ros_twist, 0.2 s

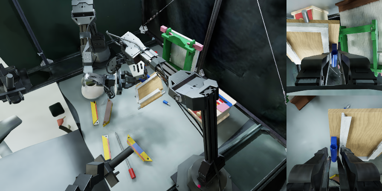R 32 -10 208, 30 1 -95, -43 -89 -14, 20. L 8 6 180, 89 -37 -25, 41 90 11, 11. Camera -311 -529 794, 35 55 -76, 84 -55 -1

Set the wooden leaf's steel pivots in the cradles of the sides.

right_twist: {linear: {x: 0.002, y: 0.002, z: 0.001}, angular: {x: -0.02, y: -0.01, z: 0.00}}
right_gripper: {position: 0.000}
left_twist: {linear: {x: 0.000, y: 0.000, z: 0.000}, angular: {x: 0.00, y: 0.00, z: 0.00}}
left_gripper: {position: 0.000}
